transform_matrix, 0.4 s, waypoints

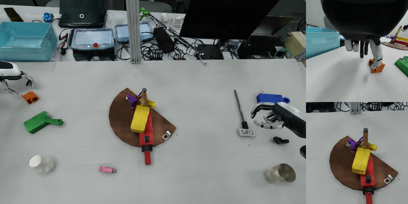R 460 -506 226, 16 97 -19, 95 -21 -24, 37, tips -29 110 191, -30 161 192, -52 159 185, -19 106 114, -62 116 85. L 748 601 61, -54 -46 -71, -70 71 7, 67, tips -66 -90 182, -64 -175 186, -84 -159 173, -37 -102 119, -79 -117 77. Camera 186 -29 844, 50 -7 -86, -6 -100 5
right matrix: 0.269 0.949 0.164 0.460 0.145 -0.209 0.967 -0.506 0.952 -0.236 -0.193 0.226; gripper: 0.037; thumb: -0.029 0.110 0.191; index: -0.030 0.161 0.192; middle: -0.052 0.159 0.185; ring: -0.019 0.106 0.114; little: -0.062 0.116 0.085
left matrix: -0.473 -0.696 -0.540 0.748 -0.528 0.714 -0.459 0.601 0.705 0.068 -0.706 0.061; gripper: 0.067; thumb: -0.066 -0.090 0.182; index: -0.064 -0.175 0.186; middle: -0.084 -0.159 0.173; ring: -0.037 -0.102 0.119; little: -0.079 -0.117 0.077

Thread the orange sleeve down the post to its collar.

right matrix: 0.270 0.949 0.165 0.460 0.144 -0.209 0.967 -0.506 0.952 -0.238 -0.193 0.226; gripper: 0.040; index: -0.030 0.160 0.192; ring: -0.018 0.106 0.114
left matrix: -0.470 -0.697 -0.541 0.733 -0.529 0.714 -0.459 0.592 0.706 0.070 -0.704 0.039; gripper: 0.075; thumb: -0.066 -0.091 0.182; index: -0.064 -0.174 0.186
